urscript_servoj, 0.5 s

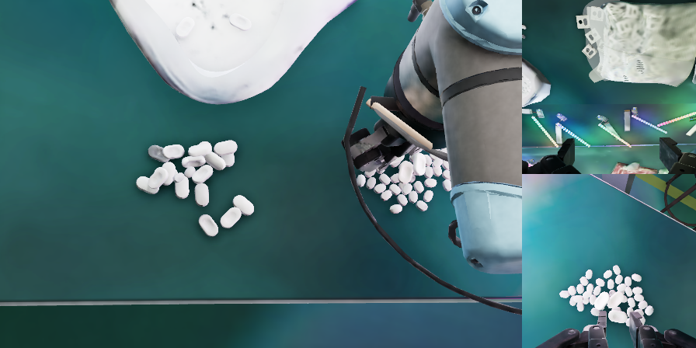R joints 94 -91 141 -140 -90 -25, 335 -150 24, 0 0 -100, -48 88 0, 28. L joints 72 -126 112 -102 -82 -17, 371 362 418, 47 0 -88, -1 100 0, 87. Camera 96 41 790, 27 -8 -96, 0 -100 9
servoj([1.6360, -1.5830, 2.4589, -2.4446, -1.5748, -0.4331]) # right
rq_move(173) # right
servoj([1.2563, -2.2075, 1.9549, -1.7838, -1.4290, -0.2896]) # left
rq_move(1) # left

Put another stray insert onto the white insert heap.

servoj([1.6359, -1.5724, 2.4632, -2.4596, -1.5748, -0.4331]) # right
rq_move(174) # right
